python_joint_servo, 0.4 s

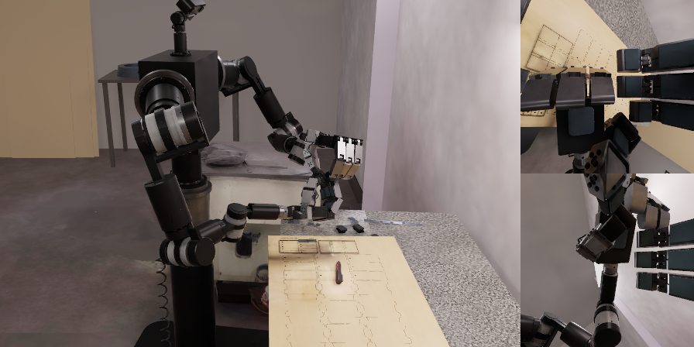R joints 105 -76 -139 -79 121 -35 52, 436 -34 298, 0 43 90, -36 -84 40, 51, tips -112 -62 133, -116 -120 135, -90 -138 135, -67 -157 127. L joints -111 -63 -46 96 -154 -2 -70, 443 -51 302, -20 -36 -91, 90 -43 -3, 8, tips -108 72 126, -98 97 114, -63 100 111, -41 119 109. Torso joints 212. Base. Camera 483 -1601 875, -15 93 -34, 99 15 0
right.servo_j([1.824, -1.331, -2.431, -1.388, 2.107, -0.607, 0.900])
right.gripper.move(0.051)
right.move_thumb(-0.112, -0.062, 0.133)
right.move_index(-0.116, -0.120, 0.135)
right.move_middle(-0.090, -0.138, 0.135)
right.move_ring(-0.067, -0.157, 0.127)
left.servo_j([-1.944, -1.101, -0.810, 1.683, -2.685, -0.030, -1.228])
left.gripper.move(0.008)
left.move_thumb(-0.108, 0.072, 0.126)
left.move_index(-0.098, 0.097, 0.114)
left.move_middle(-0.063, 0.100, 0.111)
left.move_ring(-0.041, 0.119, 0.109)
torso.move(0.212)
base.move(0.000, 0.000, 0.000)

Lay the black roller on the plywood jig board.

right.servo_j([1.824, -1.329, -2.428, -1.393, 2.114, -0.606, 0.897])
right.gripper.move(0.019)
right.move_thumb(-0.112, -0.065, 0.131)
right.move_index(-0.105, -0.106, 0.129)
right.move_middle(-0.068, -0.108, 0.121)
right.move_ring(-0.046, -0.127, 0.115)
left.servo_j([-1.938, -1.103, -0.812, 1.684, -2.681, -0.027, -1.226])
left.gripper.move(0.006)
left.move_thumb(-0.109, 0.073, 0.125)
left.move_middle(-0.062, 0.100, 0.111)
left.move_ring(-0.041, 0.120, 0.109)
